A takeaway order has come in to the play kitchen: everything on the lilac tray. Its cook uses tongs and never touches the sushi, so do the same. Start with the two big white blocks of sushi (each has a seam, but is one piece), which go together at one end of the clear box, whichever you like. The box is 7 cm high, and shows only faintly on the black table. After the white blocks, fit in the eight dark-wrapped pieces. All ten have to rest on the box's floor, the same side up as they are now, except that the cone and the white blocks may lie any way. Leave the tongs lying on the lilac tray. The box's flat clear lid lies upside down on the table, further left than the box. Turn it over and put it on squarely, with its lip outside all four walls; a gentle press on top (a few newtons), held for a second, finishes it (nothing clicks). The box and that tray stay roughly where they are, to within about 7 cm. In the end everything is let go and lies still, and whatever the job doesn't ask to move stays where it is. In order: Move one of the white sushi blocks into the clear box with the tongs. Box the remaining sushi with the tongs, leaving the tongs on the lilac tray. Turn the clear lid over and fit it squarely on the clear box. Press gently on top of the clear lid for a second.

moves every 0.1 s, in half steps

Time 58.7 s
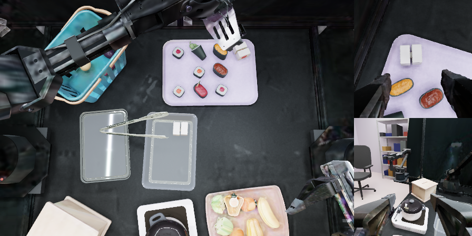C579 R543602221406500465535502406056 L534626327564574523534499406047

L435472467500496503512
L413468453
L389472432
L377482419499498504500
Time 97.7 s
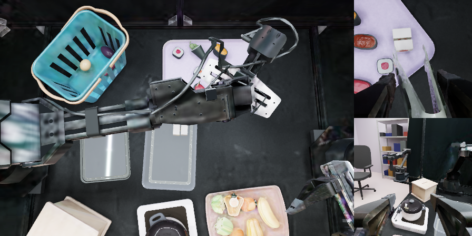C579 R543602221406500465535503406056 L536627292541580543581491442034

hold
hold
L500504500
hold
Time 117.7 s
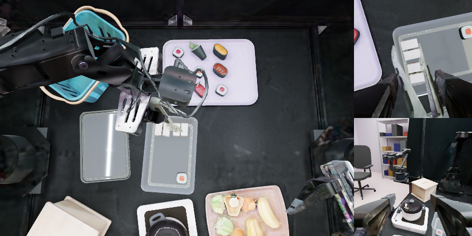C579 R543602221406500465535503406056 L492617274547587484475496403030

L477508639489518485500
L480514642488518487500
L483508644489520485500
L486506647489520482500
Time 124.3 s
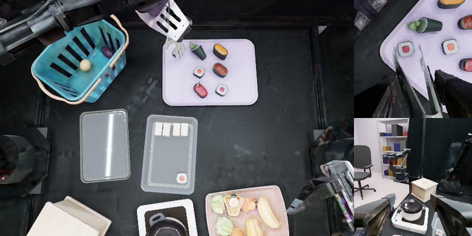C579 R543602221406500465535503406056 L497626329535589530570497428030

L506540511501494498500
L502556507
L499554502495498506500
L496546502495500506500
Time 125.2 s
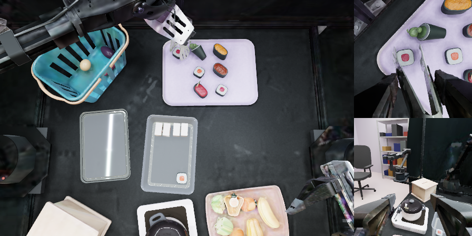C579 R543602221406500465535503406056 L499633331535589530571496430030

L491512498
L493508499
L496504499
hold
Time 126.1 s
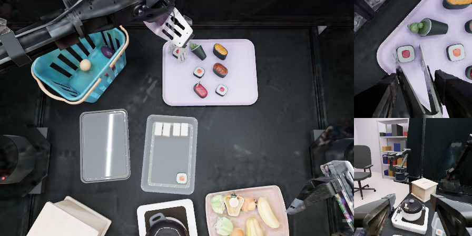C579 R543602221406500465535503406056 L498635330533590529571497430030

L499498502500500500470
L499498502500498500475
L499498502500498500476
L499498502500500500476
L499482502500502500490
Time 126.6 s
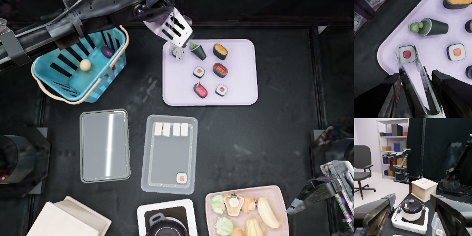C579 R543602221406500465535503406056 L498635330533590529571497430025

L500466500500506500490
L500440494500524497490
L501416490500542494490
L502410449498548493490
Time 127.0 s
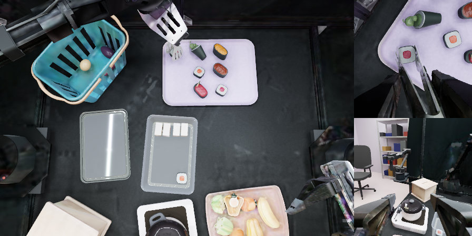C579 R543602221406500465535503406056 L496629328535591522558497418025

L505414409498546493490
L511426375497544495490
L513442352496548499490
L512458343494546500490
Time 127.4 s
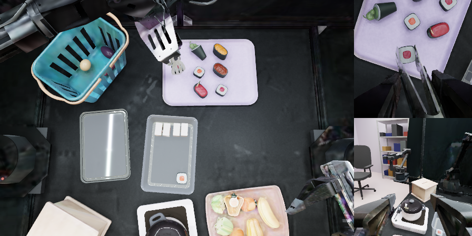C579 R543602221406500465535503406056 L497619313540591512538495408025

L508464348494542500490
L507476346496538499490
L505484345497536500490
L505492342498534499490
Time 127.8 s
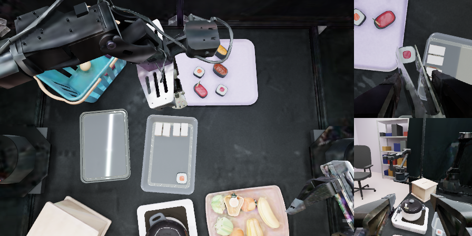C579 R543602221406500465535503406056 L498615288541591500516493402025

L504498344498532499490
L504500352498530499490
L505500358498526499490
L502500388498520499490
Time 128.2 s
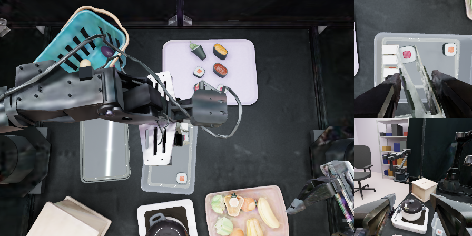C579 R543602221406500465535503406056 L499616261540591492497492400025

L501500413498516499490
L500498452498510499490
L500498476
L499498489
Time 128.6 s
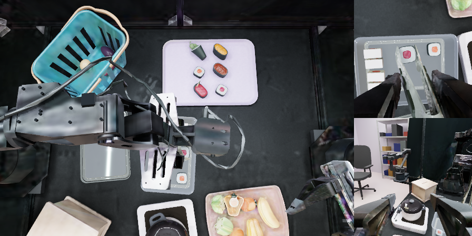C579 R543602221406500465535503406056 L500616254540591490492492401025

L499498489
L499496489
L499496489
L498498490
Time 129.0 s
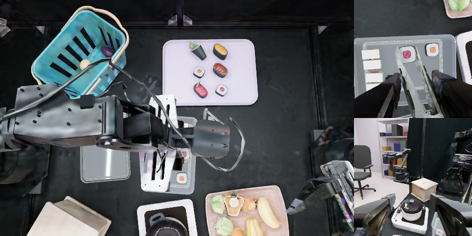C579 R543602221406500465535503406056 L499616253540591489492492401025

L500500494
hold
hold
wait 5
L500520500502502501490
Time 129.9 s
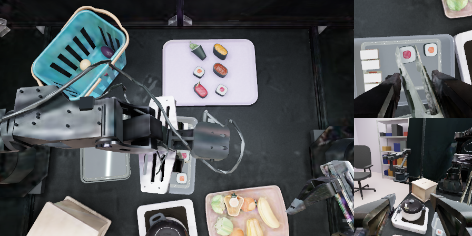C579 R543602221406500465535503406056 L499616253540591489491492401025

L501538496502506501490
L503564497
L505580497
L504582498
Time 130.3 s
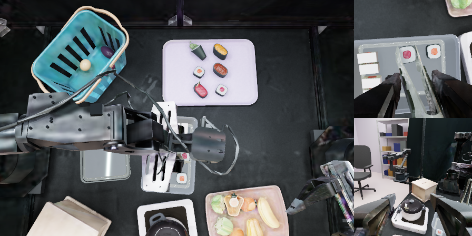C579 R543602221406500465535503406056 L500623252541591489490492401025

L503576500
L501562498
L501550498
L500536500
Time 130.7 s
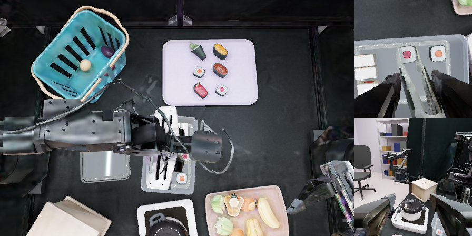C579 R543602221406500465535503406056 L500631252541591489490492401025

L500524500
L500518500
L500516500
L500516500
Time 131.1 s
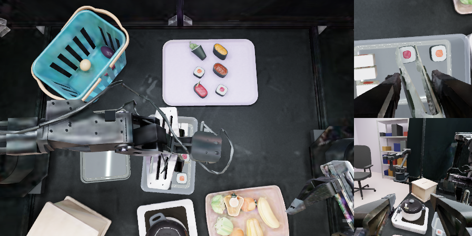C579 R543602221406500465535503406056 L500633252541591489489492401024

L500512500
L500508500
hold
hold
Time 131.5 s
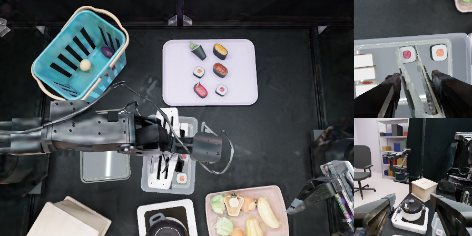C579 R543602221406500465535503406056 L500634252540591488489492401024

L500498500500500500514
L500498500498500499506
hold
L500500500500500500495
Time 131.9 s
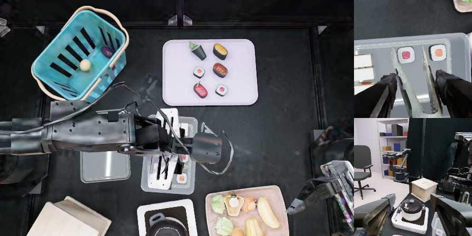C579 R543602221406500465535503406056 L500635252540591488489492401032

L500484503
L500468503
L503436503
L507404501
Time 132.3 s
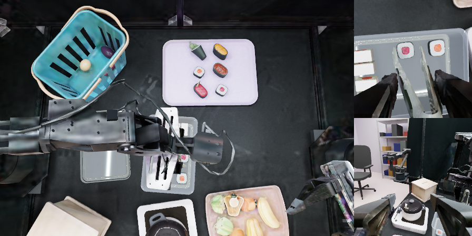C579 R543602221406500465535503406056 L499631252537592488488492401030

L508378515501500493500
L509364529501504493500
L515402580504514493500
L520448626505520494500
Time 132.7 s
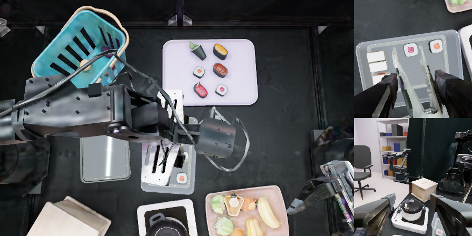C579 R543602221406500465535503406056 L500615255538592487482493402030

L523492653505520497500
L523508653505520497500
L522512639504522495500
L520514632504522495500
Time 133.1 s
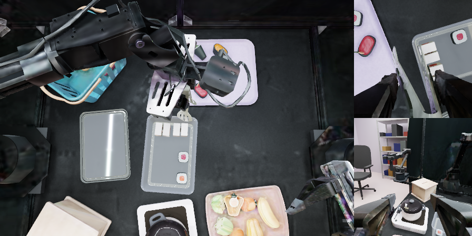C579 R543602221406500465535503406056 L504618281536592485468497405030

L518516628504522495500
L517518629504520495500
L517514626504520495500
L515514622504520495500
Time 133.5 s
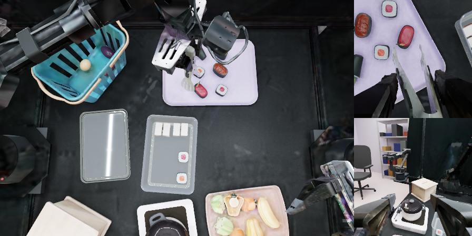C579 R543602221406500465535503406056 L507624305533593482452500412030

L511506597504516495500
L508502576502512494500
L505492539501506496500
L503486518
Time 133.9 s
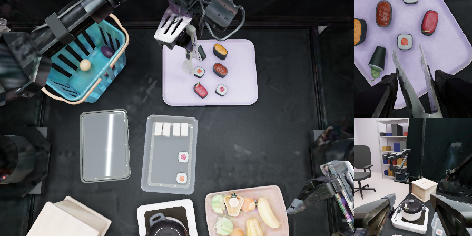C579 R543602221406500465535503406056 L508627316532593481447501415030

L502480507
L502478504
L500480503
L500480503
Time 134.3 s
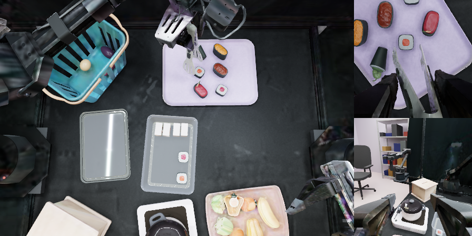C579 R543602221406500465535503406056 L509627316532593481446501416030

L499484504
L498486506
L497488503
L499490502
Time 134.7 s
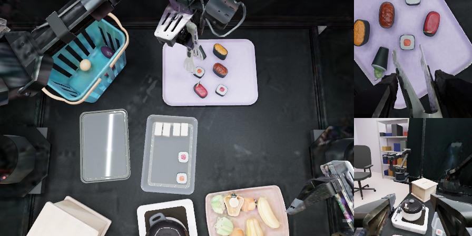C579 R543602221406500465535503406056 L509626317533592481447501415030

L499492502
L498492499
L498494499
L500494500
L498494499
hold
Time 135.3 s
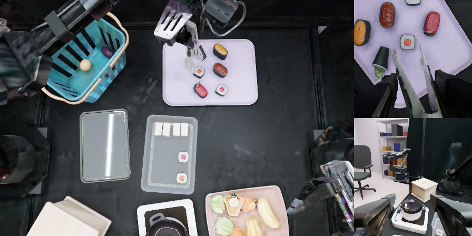C579 R543602221406500465535503406056 L509625317533592481447502416030

hold
hold
hold
hold
L510512498496502499500
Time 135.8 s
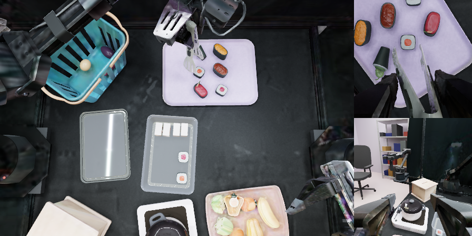C579 R543602221406500465535503406056 L509625317534592481447502416030

L520522496491506495500
L527542494491506498500
L527564497493504502500
L521564497498504506500
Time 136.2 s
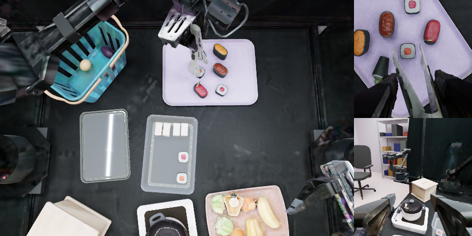C579 R543602221406500465535503406056 L511629316535591477445500417030

L515556495500502506500
L511542494
L509534489
L506528487498504506500
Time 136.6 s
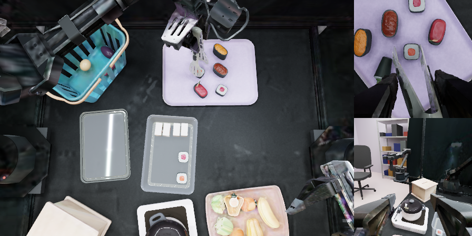C579 R543602221406500465535503406056 L512631317535591478445501416030

L505526488496504505500
L506524490
L507518492
L504508495
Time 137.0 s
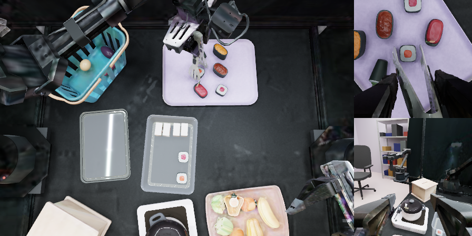C579 R543602221406500465535503406056 L513635316532592476444498417030

L503502497
L503500500
hold
hold
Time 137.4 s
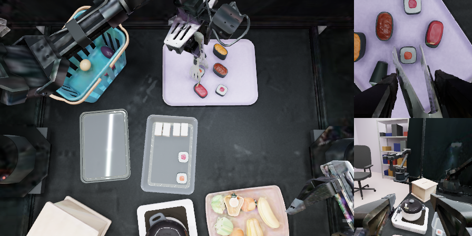C579 R543602221406500465535503406056 L513635316533591476444498417030

L500500500501500498470
L500498500501500498470
L498500499500500500476
L497498497502500501476
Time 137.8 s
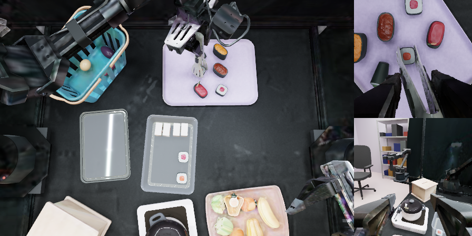C579 R543602221406500465535503406056 L513635316533591476444499417024

L497498497502500501476
L497482497500496500490
L497466497499494502490
L497442492499476502490
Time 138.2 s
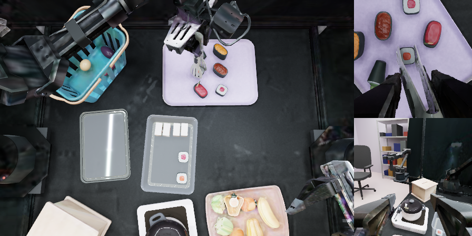C579 R543602221406500465535503406056 L513633315532592476447497415024

L499422486497458500490
L485420447500460500490
L471424408500470500490
L462434382500478500490
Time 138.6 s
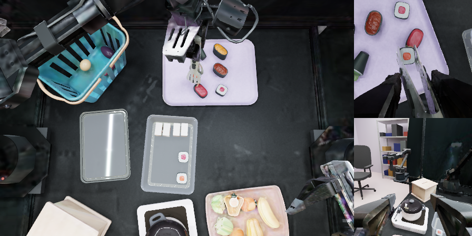C579 R543602221406500465535503406056 L510622305535592482467494406024

L460444372499482502490
L455462373499482502490
L452474376500482500490
L449488376500482500490
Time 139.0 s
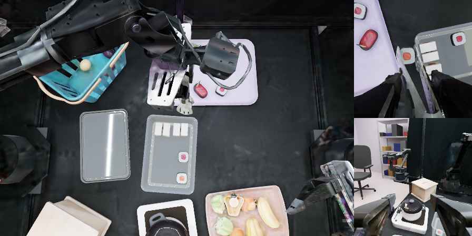C579 R543602221406500465535503406056 L503615284536592484476493403024

L451500374500480500490
L452506378500482500490
L455508384500484500490
L466510414500488500490
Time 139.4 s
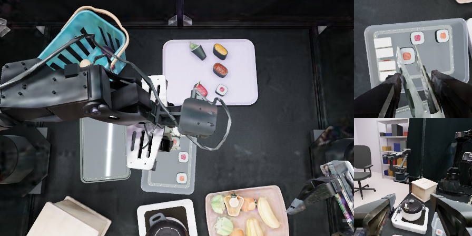C579 R543602221406500465535503406056 L494614259538592487487492401024

L476510439502490501490
L488510474502492501490
L497508495
L503508505
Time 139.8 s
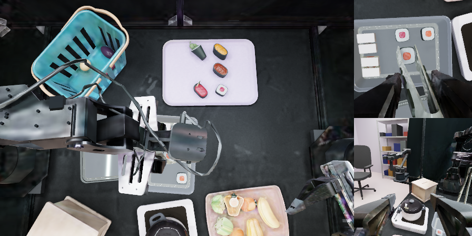C579 R543602221406500465535503406056 L491614252539592488490492401024

L505508507
L505508507
L503508505
L502508504
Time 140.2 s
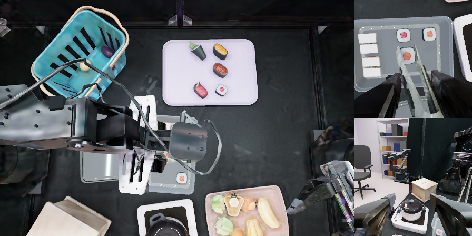C579 R543602221406500465535503406056 L491614253539592489491492401024

L503508503
L503506503
L502506501
hold
hold
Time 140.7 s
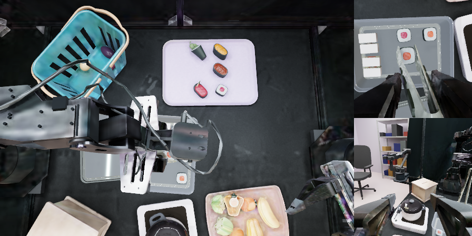C579 R543602221406500465535503406056 L492615253538592489491492401024

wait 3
L500518500500504500490
L498538499500508500490
L499562502500506500490
L499574502
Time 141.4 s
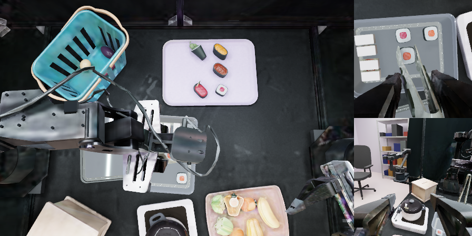C579 R543602221406500465535503406056 L492622253538592488488492401024

L499572502
L499564502
L499548502
L499536502
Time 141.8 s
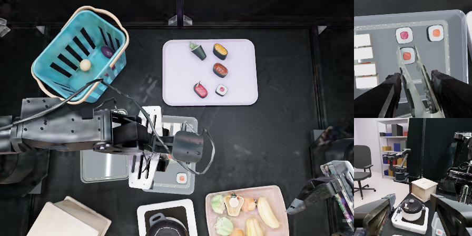C579 R543602221406500465535503406056 L492632253538592488488492401024

L499520502
L499510502
L499506502
hold
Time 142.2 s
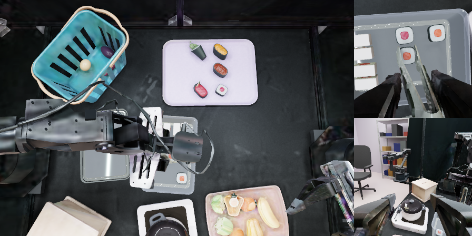C579 R543602221406500465535503406056 L492634253538592488488492401024

L499502502500500500514
L499502502500500500506
hold
L500500500500500500495
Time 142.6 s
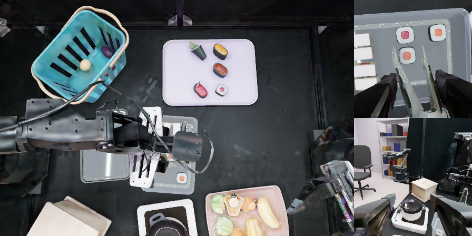C579 R543602221406500465535503406056 L491635253538592488488492401031

L500486500
L500472500
L501442498
L507412501
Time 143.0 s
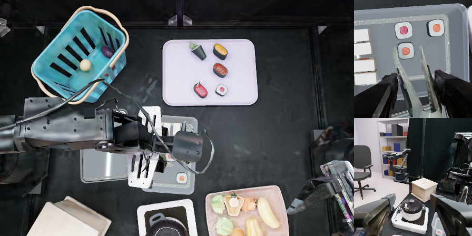C579 R543602221406500465535503406056 L491632253535593488488492401029

L510382506500502494500
L514364512501502493500
L535398552504510490500
L555438586506518487500
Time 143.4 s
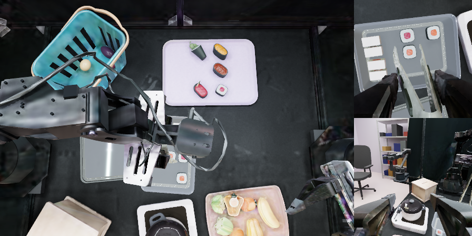C579 R543602221406500465535503406056 L493616255536592487484492402029

L570480612506522490500
L574498616506522490500
L571508607504522490500
L566512598504520490500
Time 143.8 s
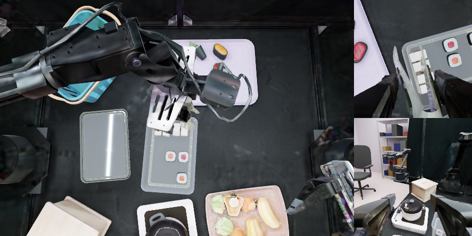C579 R543602221406500465535503406056 L504617275538591485469497405029

L563514595502520489500
L563518595503520487500
L560516595505520488500
L557514593505518488500
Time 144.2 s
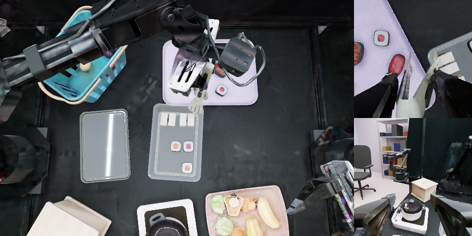C579 R543602221406500465535503406056 L516625294540590481456501410029

L544504571504514490500
L533498553502512491500
L522486527501506493500
L511480512502502494500
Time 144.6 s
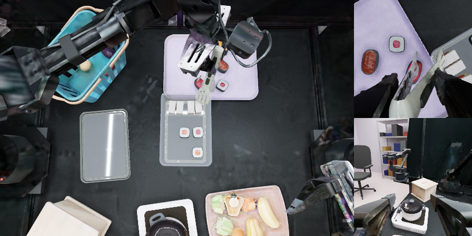C579 R543602221406500465535503406056 L521628302540589479451502413029

L505476504502500494500
L503476505502500494500
L503476503502500494500
L503476503502500494500
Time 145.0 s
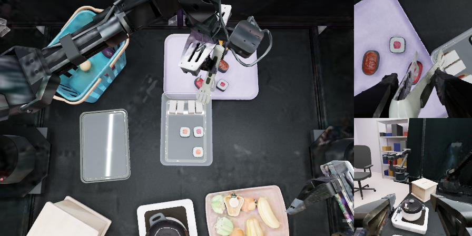C579 R543602221406500465535503406056 L521628302541589479451502413029

L503480503
L502480501
L499484502
L499486502
